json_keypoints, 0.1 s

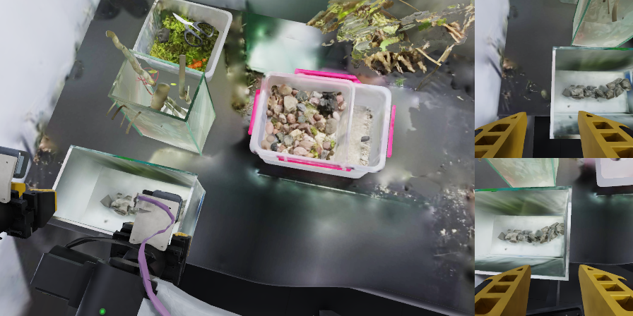R 205 155 211, 51 -3 -86, -22 -97 -10, 47. L 274 375 211, 54 -15 -83, -21 -98 4, 47. Camera 148 -6 863, 27 6 -96, 1 -100 -6
{"right": {"points": [144.3, 157.9, 313.9, 212.3, 187.1, 213.7, 197.9, 122.4, 207.3]}, "left": {"points": [209.1, 393.6, 310.4, 267.3, 342.5, 212.8, 281.5, 408.1, 210.0]}}

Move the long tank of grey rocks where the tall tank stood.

{"right": {"points": [143.4, 162.3, 285.4, 218.0, 175.3, 186.5, 200.3, 111.3, 187.0]}, "left": {"points": [206.9, 396.5, 293.2, 263.3, 349.6, 192.4, 281.2, 414.8, 194.8]}}
